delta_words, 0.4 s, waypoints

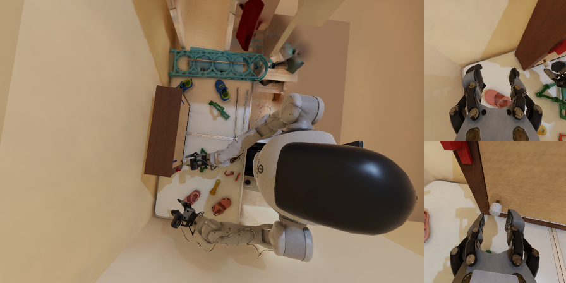R -165 1099 -83, -95 30 -10, -10 0 99, 47. L -205 971 -328, -82 43 39, 43 0 90, 56. Camera 1189, 0 100 4, 100 0 0

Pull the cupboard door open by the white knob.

R left 18 down 3 near 2 tipaway 0 open 1 L right 0 tipaway 0 open 1
